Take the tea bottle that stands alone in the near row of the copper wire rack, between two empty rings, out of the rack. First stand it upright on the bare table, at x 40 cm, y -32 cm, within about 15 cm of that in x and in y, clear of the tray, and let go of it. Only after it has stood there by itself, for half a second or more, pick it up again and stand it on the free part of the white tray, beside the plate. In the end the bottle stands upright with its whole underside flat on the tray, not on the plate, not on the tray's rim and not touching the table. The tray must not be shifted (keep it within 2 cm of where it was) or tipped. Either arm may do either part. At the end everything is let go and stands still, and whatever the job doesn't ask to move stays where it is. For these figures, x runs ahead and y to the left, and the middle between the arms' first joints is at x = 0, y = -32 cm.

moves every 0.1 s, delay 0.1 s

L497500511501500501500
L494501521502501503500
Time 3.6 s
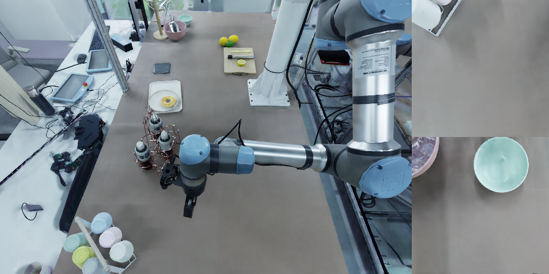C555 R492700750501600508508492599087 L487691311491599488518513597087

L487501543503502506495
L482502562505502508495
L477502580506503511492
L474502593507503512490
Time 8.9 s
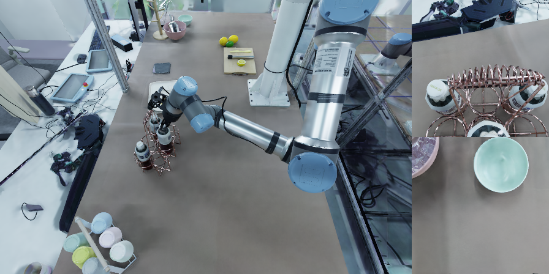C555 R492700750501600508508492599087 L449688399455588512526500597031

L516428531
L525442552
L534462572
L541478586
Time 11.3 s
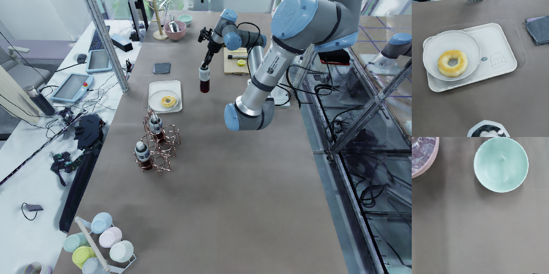C555 R492700750501600508508492599087 L497697521458591507517500599031

L504537512
L502529505
L500523502
L500519500
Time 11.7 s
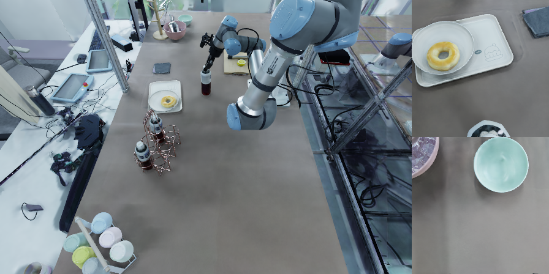C555 R492700750501600508508492599087 L498706523458591507517500599031

L500513500
L500509500
L499505499
L499502499
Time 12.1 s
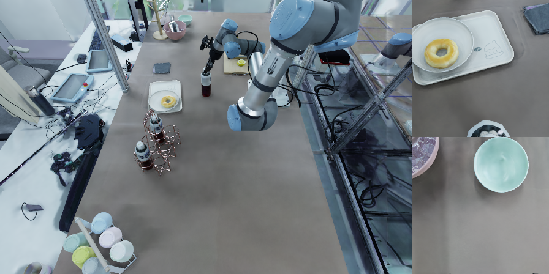C555 R492700750501600508508492599087 L498709524458591507517500599031

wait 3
L499501500
L499502500
L500503500
L500502500
L500503500
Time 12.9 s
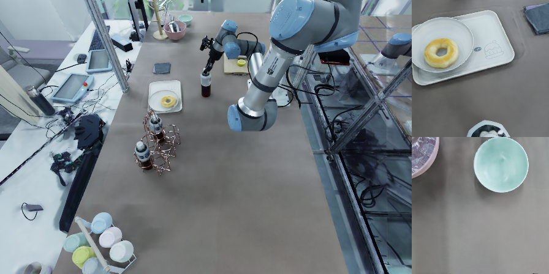C555 R492700750501600508508492599087 L498709524458591507517500599031

L501504499
L500500500
hold
L500499500
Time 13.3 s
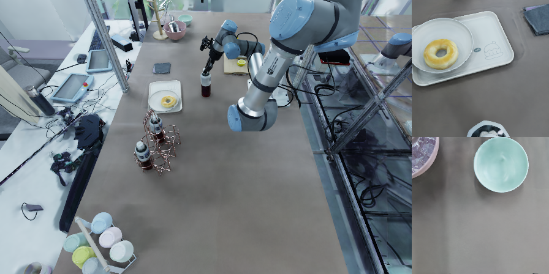C555 R492700750501600508508492599087 L497709524458590507517500599031

L500498499
L500497499
L500497499
L501497500
L501497500500500500525
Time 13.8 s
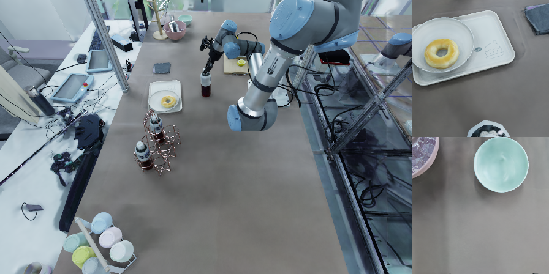C555 R492700750501600508508492599087 L497709523458591507516500599031

L500497501501500500525
L506492500501500500526
L512488499501500500526
L520483497500500500528
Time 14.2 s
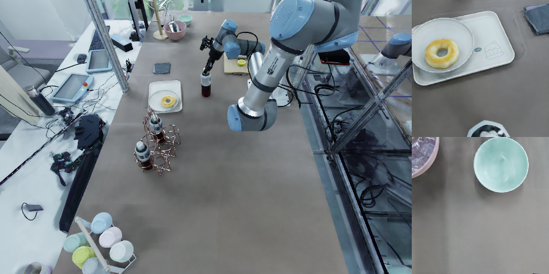C555 R492700750501600508508492599087 L498707523458590508517499599046

L527480495500500500513
L528480495
L526482495
L519488496
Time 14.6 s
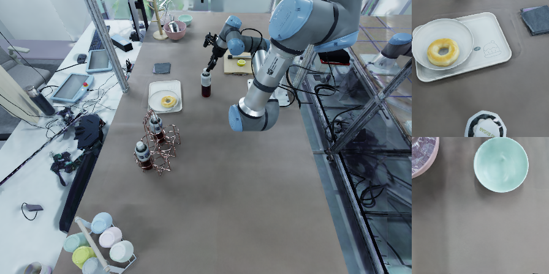C555 R492700750501600508508492599087 L504702523458590508517499599059

L513493497
L508497498
L504500498
L503502498
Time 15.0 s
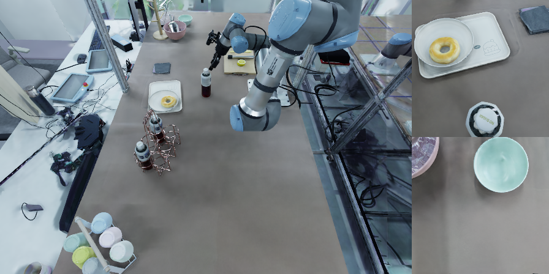C555 R492700750501600508508492599087 L506700522458590508517499599059

L502502499
L502503499
L501502499
hold
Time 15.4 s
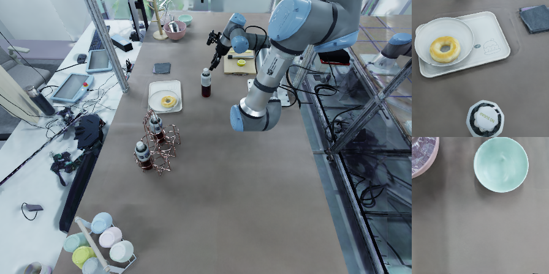C555 R492700750501600508508492599087 L507700522458590508517499599059

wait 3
L494505501
L488511502
L481518503
L474523503
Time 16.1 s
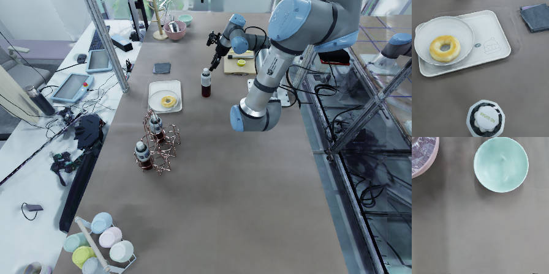C555 R492700750501600508508492599087 L506702522458590508516499599059

L474523503
L475522503
L482516502499500500491
L488510501499500500491
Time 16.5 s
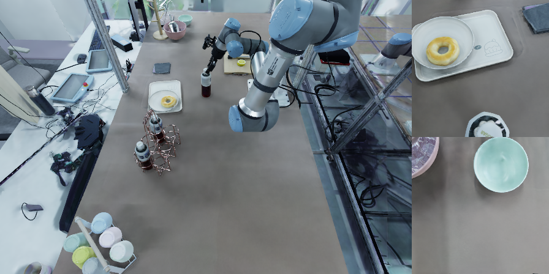C555 R492700750501600508508492599087 L500708523458591508516499599059

L493505501499500500483
L496501501500500500483
L497499501500500500460
L498498501501500500460
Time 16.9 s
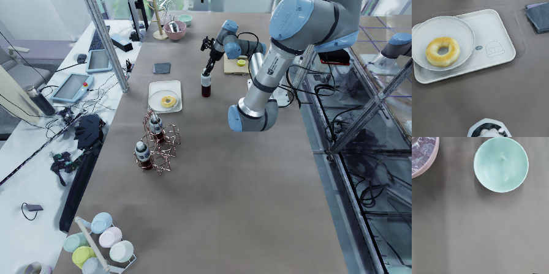C555 R492700750501600508508492599087 L498709523458591507516500599048

L499497501500500500460
L500498501500500500460
L500498500500500500465
L500499500500500500469
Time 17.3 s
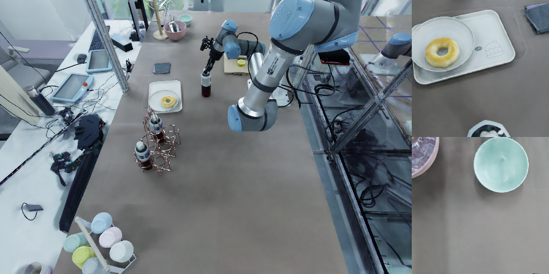C555 R492700750501600508508492599087 L498709523458591507516500599031

L500499500500500500469
L500499500500500500469
L500489500
L500480500
L492464502
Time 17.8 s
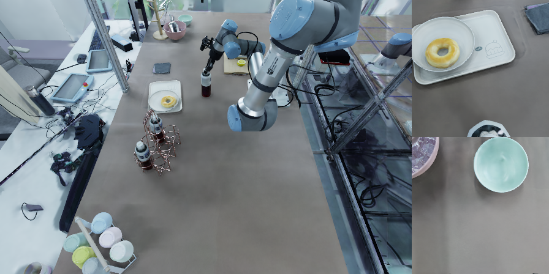C555 R492700750501600508508492599087 L498708523458591507516500599031

L483452505
L461454510
L442460516
L425472520
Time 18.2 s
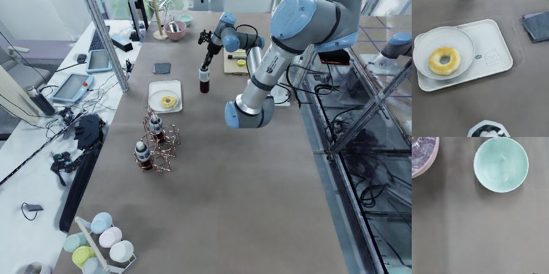C555 R492700750501600508508492599087 L494699524458591507516500599031

L414483522
L408490524
L405494525
L403496525
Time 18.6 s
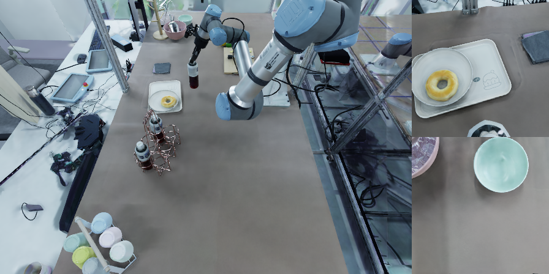C555 R492700750501600508508492599087 L472694530458591507516500599031

L402497525
L405500525
L407502524
L425515519
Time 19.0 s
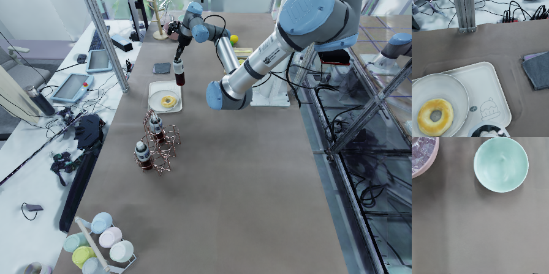C555 R492700750501600508508492599087 L449693536459591507516500599031

L441527515
L462534509
L477537506
L488531503
